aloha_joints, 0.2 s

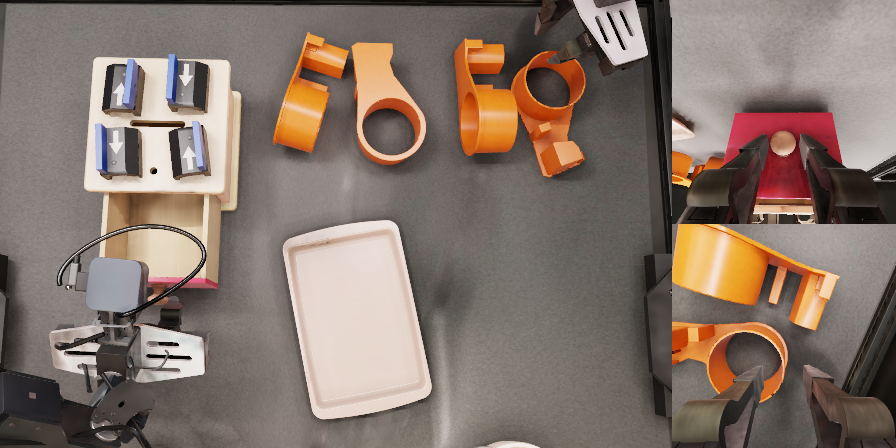R joints -63 12 18 11 57 91, 333 -257 79, -5 16 -99, 94 34 1, 31. L joints -18 3 43 41 62 -131, 33 191 62, 57 -4 -82, 5 100 -1, 29. Camera 0 3 833, 16 -2 -99, 0 -100 2
[-0.320, 0.046, 0.752, 0.718, 1.081, -2.290, 0.46, -1.101, 0.211, 0.312, 0.195, 0.996, 1.583, 0.49]

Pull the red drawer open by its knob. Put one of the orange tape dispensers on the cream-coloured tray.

[-0.327, 0.056, 0.754, 0.705, 1.088, -2.293, 0.72, -1.105, 0.233, 0.323, 0.201, 0.970, 1.575, 0.50]
